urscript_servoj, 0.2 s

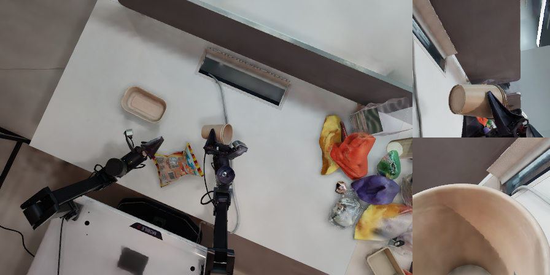R joints 17 101 55 34 -12 54, 494 -117 174, 84 48 -25, 7 -56 -83, 66. L joints -33 89 35 55 -2 -75, 390 64 203, 86 -50 -4, -8 -21 98, 80. Camera 359 -126 1520, 8 3 -100, 39 -92 0
servoj([0.3046, 1.7635, 0.9666, 0.5879, -0.2073, 0.9456]) # right
rq_move(63) # right
servoj([-0.5787, 1.5585, 0.6151, 0.9520, -0.0427, -1.3176]) # left
rq_move(21) # left

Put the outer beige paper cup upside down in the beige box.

servoj([0.3988, 1.7433, 0.9641, 0.6822, -0.1963, 1.2346]) # right
rq_move(95) # right
servoj([-0.6438, 1.7181, 0.6898, 1.1467, -0.1157, -1.5459]) # left
rq_move(23) # left
